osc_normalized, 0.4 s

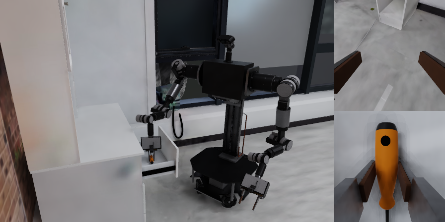R 671 -236 -190, 12 13 -98, 73 -68 0, 25. L 637 466 -230, 75 0 -66, 0 -100 0, 74. Base. Head -28 39. Camera 1809 859 754, -72 -60 -34, -64 77 0

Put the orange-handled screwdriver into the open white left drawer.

[-0.004, -0.001, -0.013, -0.011, 0.008, 0.011, -0.36, 0.000, 0.000, 0.000, 0.000, 0.000, 0.000, -1.00, 0.000, 0.000, 0.000, 0.000, 0.000]
